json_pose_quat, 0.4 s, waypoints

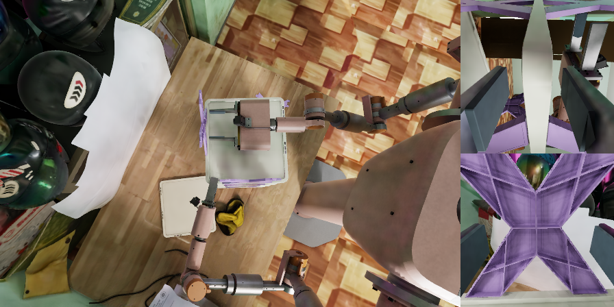R 536 2 601, 90 43 0, 43 -90 -1, 71. L 470 147 516, 19 -98 0, 0 0 100, 36. Camera 406 157 1360, 7 -13 -99, -90 -43 -1
{"right": {"position": [0.536, 0.002, 0.601], "rotation": [0.159, -0.690, -0.152, -0.690], "gripper": 0.071}, "left": {"position": [0.470, 0.147, 0.516], "rotation": [0.702, 0.705, 0.069, 0.069], "gripper": 0.036}}

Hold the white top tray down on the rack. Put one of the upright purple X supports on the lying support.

{"right": {"position": [0.559, 0.015, 0.602], "rotation": [0.159, -0.687, -0.152, -0.693], "gripper": 0.031}, "left": {"position": [0.473, 0.131, 0.515], "rotation": [0.701, 0.707, 0.074, 0.066], "gripper": 0.000}}
